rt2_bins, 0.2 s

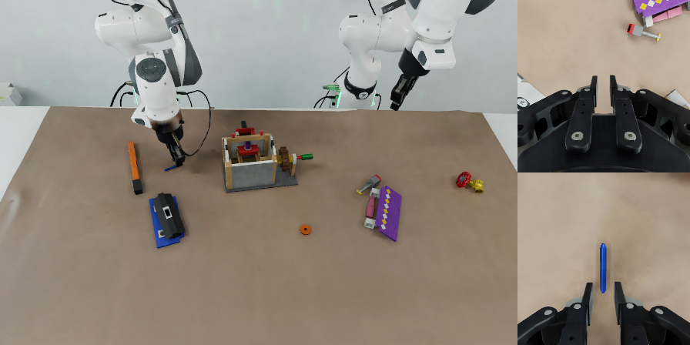R 406 -254 28, 0 0 -100, -88 -47 0, 25. L 384 369 250, 0 0 -100, 76 -65 0, 17. Camera 1073 -34 853, -60 3 -80, 2 100 3

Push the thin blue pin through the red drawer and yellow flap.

0 128 128 126 128 128 128 184 128 128 128 128 128 128 204
